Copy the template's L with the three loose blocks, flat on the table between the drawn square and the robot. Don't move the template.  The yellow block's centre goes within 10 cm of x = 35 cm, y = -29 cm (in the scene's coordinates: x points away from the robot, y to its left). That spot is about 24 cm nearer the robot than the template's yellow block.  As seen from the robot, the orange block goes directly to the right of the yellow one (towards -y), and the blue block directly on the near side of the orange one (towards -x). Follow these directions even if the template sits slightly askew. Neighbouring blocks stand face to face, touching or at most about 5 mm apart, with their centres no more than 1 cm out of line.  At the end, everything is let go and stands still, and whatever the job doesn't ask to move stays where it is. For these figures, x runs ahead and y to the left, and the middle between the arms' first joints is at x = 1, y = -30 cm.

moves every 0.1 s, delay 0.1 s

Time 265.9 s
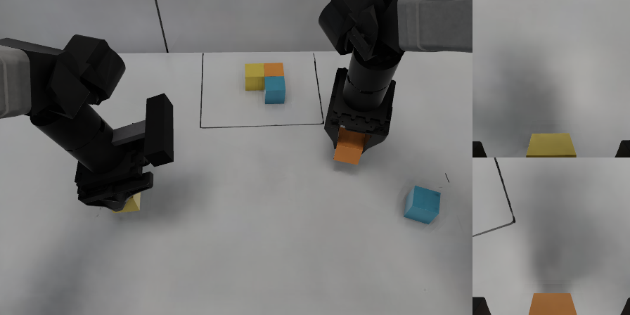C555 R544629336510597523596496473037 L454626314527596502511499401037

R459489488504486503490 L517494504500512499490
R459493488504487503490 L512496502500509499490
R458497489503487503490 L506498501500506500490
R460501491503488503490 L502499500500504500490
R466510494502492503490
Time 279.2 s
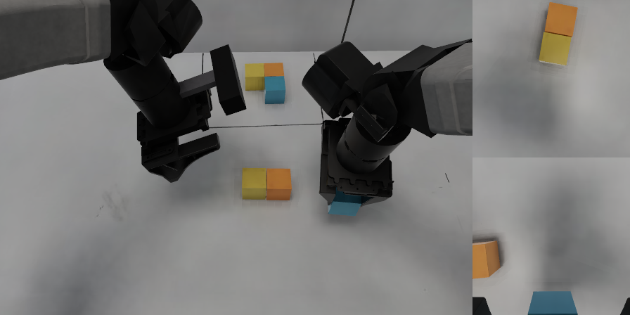C555 R537627310503596528599499490037 L473617323527596503519498402066

R458504499500494500490 L457484490501496499500
R467511498500497500490 L462487488
R474515499 L469489488500500500500
R481517501 L476490490
R483514505 L481492490499502500500
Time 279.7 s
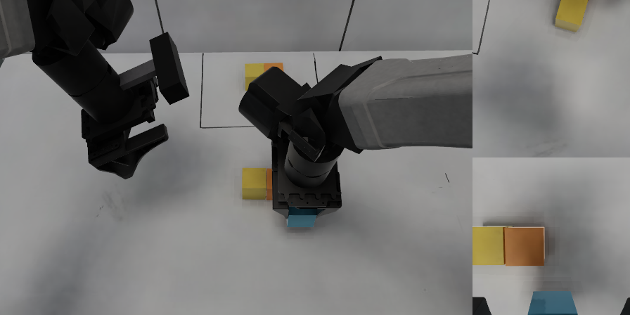C555 R523634307504597525600497498037 L457612322527596507528500404066

R483510507503501503490 L484493490
R485503508504500503490 L489494490
R486502508504500503490 L492494491
R489502507503500503490 L496494491
R490505506502500502490 L497494492
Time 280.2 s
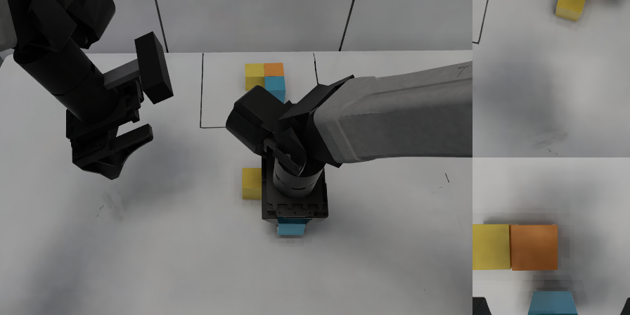C555 R520638307503596526600497497037 L454612322526596506527499404066

R491505506 L497494492
R491506505 L497494493
R490505504 L497495494
R491503505502500502490 L498497496
R492500505502500502490 L499500498
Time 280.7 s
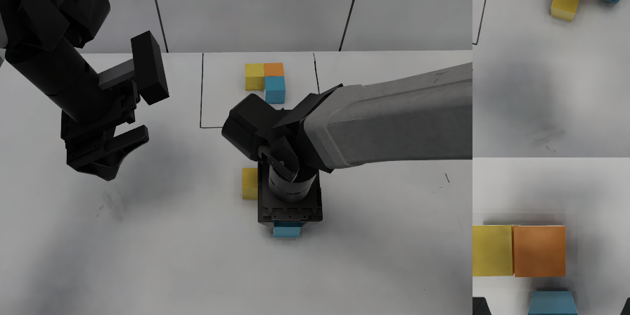C555 R518641307503596526600497497037 L453610320527596506526499403066

R493498505502501502490 L499502499
R494498505
R495498504
R495498504
R495498504
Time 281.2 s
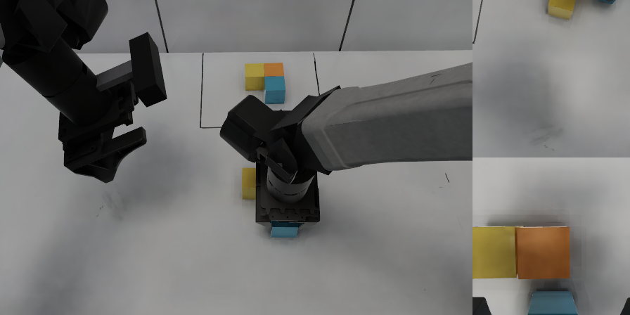C555 R518642307503596527600498497037 L453610319527596506525498403066

R496498503
R497498502
hold
hold
hold
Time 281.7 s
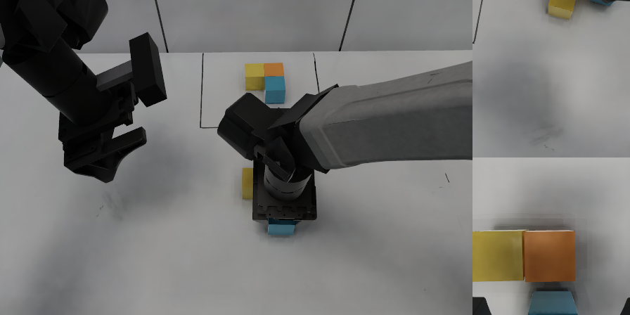C555 R516641308502596528600499497037 L453610319527596506525498403066

R501499503
R501500506
R502500510
R503501511
R505501508
R506501507
R506501507
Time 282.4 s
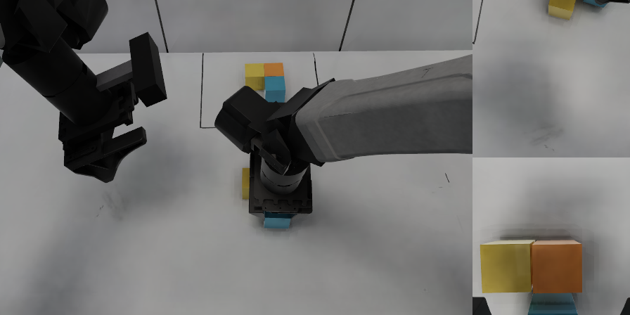C555 R515641311501596529600500496037 L453610319527596506525499403066

R505502507
R506502506
R506503504
R506503503
R506502503
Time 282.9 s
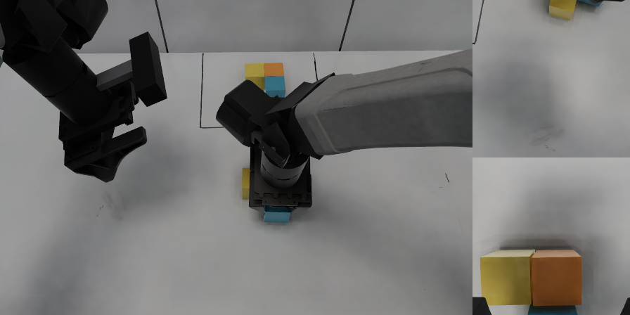C555 R515641314501596529600500496037 L453610320527596506525499403066

R506502503
R505501502
R505501501
R505502500
R505502500
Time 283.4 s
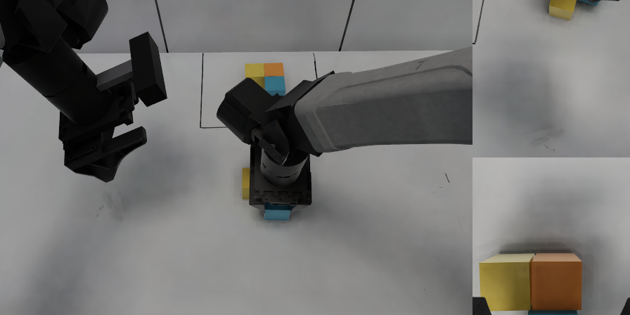C555 R515641315501596529600500496037 L453610320527596506525499403066

R505502500
R504501499
R503501498
R501500498
R500500497
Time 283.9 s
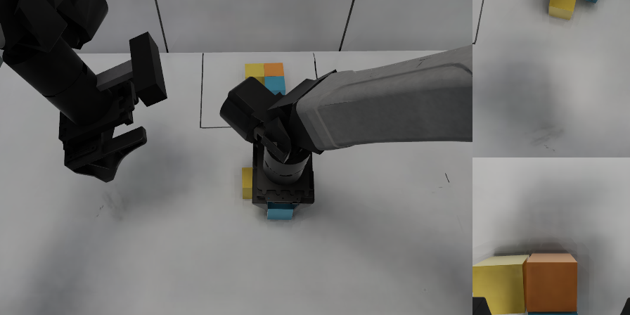C555 R516642315502596529600499497037 L453610320527596506525499403066

R500500498
hold
hold
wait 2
R500500500500500500531
R500500500500500500531
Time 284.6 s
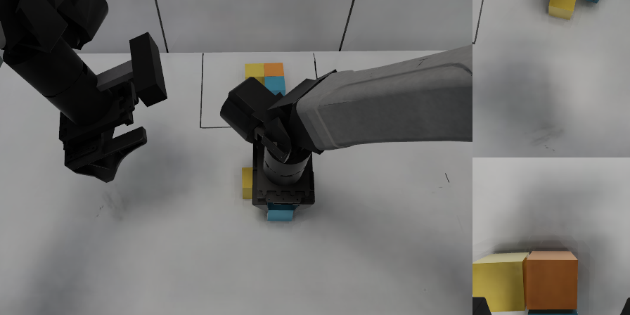C555 R516642315502596528600499497037 L453611320527596506525499403066

R500500500500500500530
R500500500501500500510
hold
hold
hold
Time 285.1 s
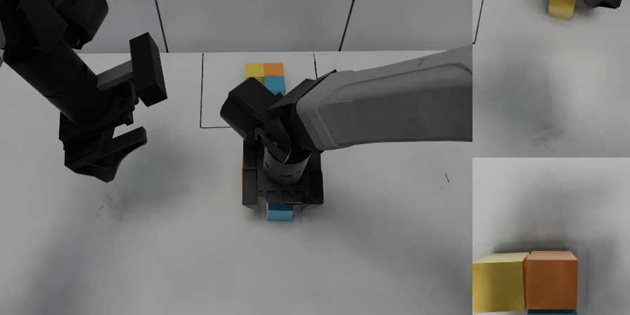C555 R516642315502596528600499497067 L453611320527596506525499403066

hold
R500485497
R500470493
R504450490
R507432490
R521432493502500502500
R538441492
R550463491
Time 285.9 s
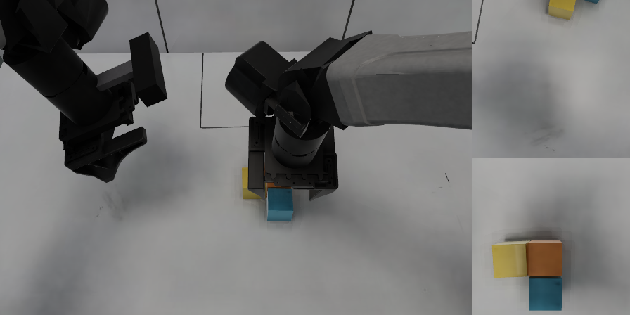C555 R519624313500595530600501497067 L453611320527596506525499403066

R554481491497500497500
R546493489496499496500
R534496489496497497500
R525494492498497499500
R520492494499497501500
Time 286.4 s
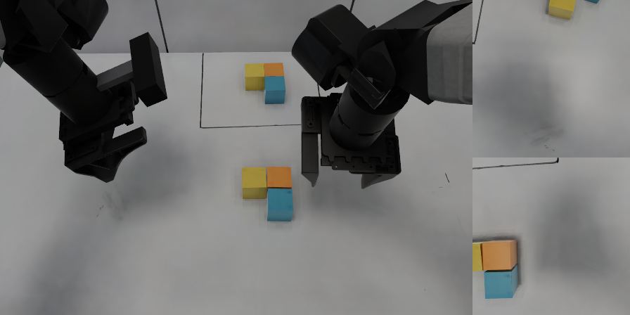C555 R536617313503596529600499495067 L453611320527596506525499403066

R517492495
R514493495
R512495494
R511496493
R511496493
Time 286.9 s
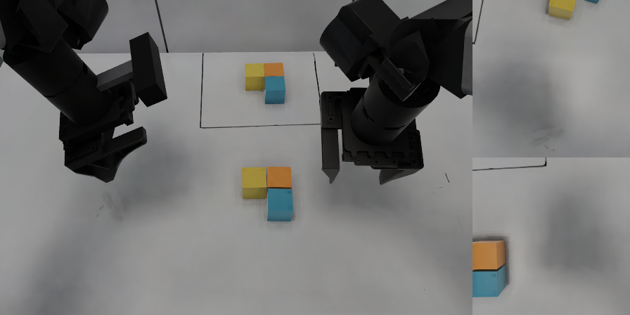C555 R542615313502596529600499496067 L453611320527596506525499403066

R512495494
R510495494
R507496494
R504497493
R503498493
